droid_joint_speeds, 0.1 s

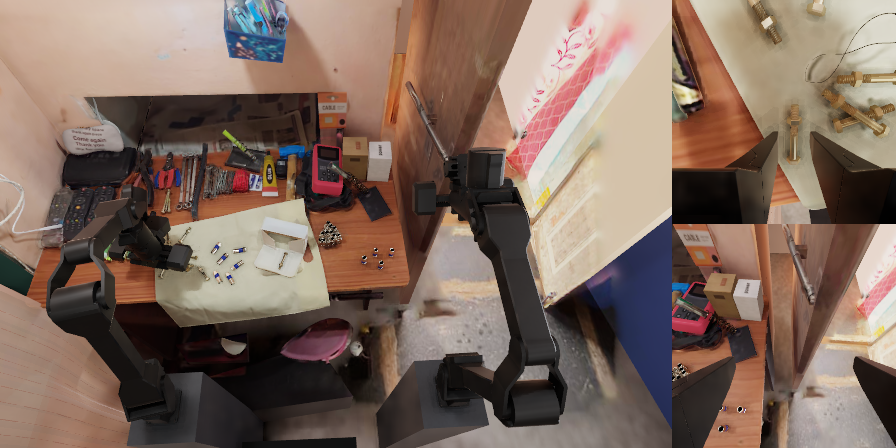R joints 0 69 73 -45 1 -1, 349 -312 281, 76 -2 -66, 0 -100 2, 86. L joints 10 108 71 -53 0 23, 329 366 25, 0 0 -100, -23 -97 0, 23. Camera -141 -42 962, 52 -3 -85, -5 -100 1

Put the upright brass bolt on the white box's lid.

[0.00, 0.00, 0.00, 0.00, 0.00, 0.00, 0.00, 0.00, 0.05, -0.07, 0.12, 0.00, 0.00, 0.73]
